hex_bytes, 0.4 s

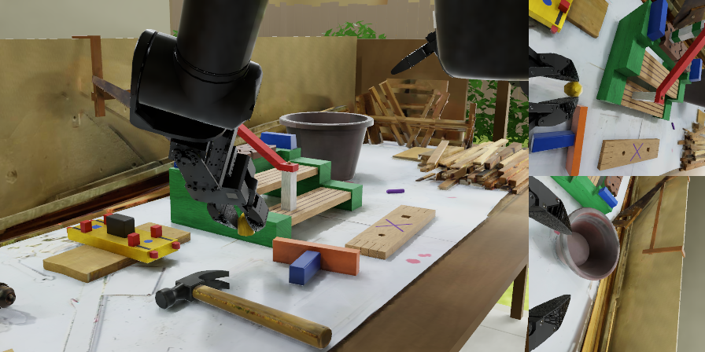R 311 99 1488, -79 57 20, 25 1 97, 92. L -28 286 867, 22 70 68, 95 1 -31, 24. Camera 351, 0 23 97, 100 0 0

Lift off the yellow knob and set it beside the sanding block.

8008008008008008000006BF84E8948367EA7D3E4B
